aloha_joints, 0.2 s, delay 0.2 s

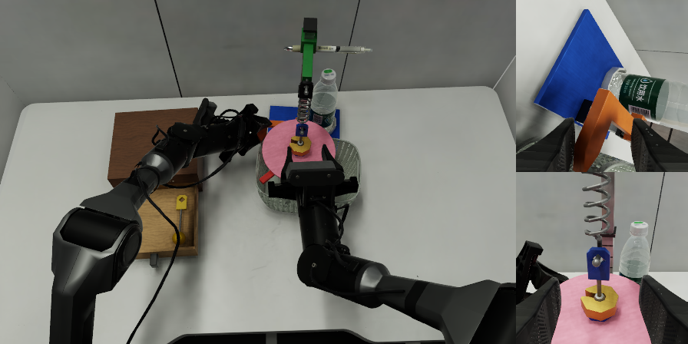R joints 52 104 -54 66 -55 -42, 403 -68 226, 98 3 -17, 3 -100 0, 51. L joints -17 135 -101 -74 29 5, 547 13 93, 50 -67 -55, 32 -45 83, 36. Camera 11 6 880, 48 2 -88, -2 -100 -3
[-0.296, 2.360, -1.771, -1.295, 0.506, 0.088, 0.36, 0.904, 1.823, -0.944, 1.150, -0.964, -0.728, 0.51]

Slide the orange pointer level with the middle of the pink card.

[-0.293, 2.307, -1.778, -1.290, 0.512, 0.083, 0.36, 0.904, 1.823, -0.944, 1.150, -0.964, -0.728, 0.52]
